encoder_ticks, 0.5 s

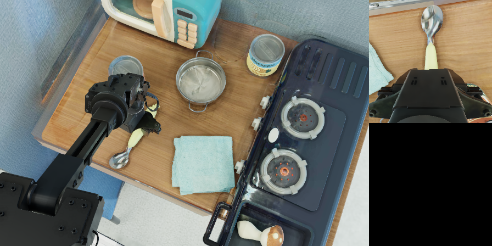R joints 13 9 28 0 53 -163, 288 69 48, -3 -1 -100, 8 100 -2, 34. Camera 103 -118 771, 29 15 -94, 44 -90 0
2199,2151,2365,2053,2646,193,34

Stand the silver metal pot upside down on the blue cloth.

2181,2145,2258,2065,2813,381,35
